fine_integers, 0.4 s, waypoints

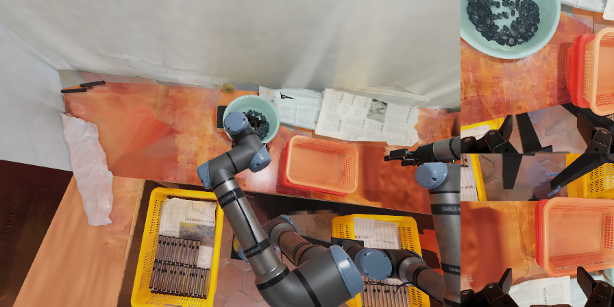R 410 -277 335, 0 29 -96, 6 95 29, 87. L 394 286 284, -3 -28 -96, -7 -96 28, 88. Camera 120 356 1231, 27 3 -96, 12 -99 0
41015,-27747,33461,-1004,-30997,-4595,8744,39396,28647,28366,28532,-998,-222,8760

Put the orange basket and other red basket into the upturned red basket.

done
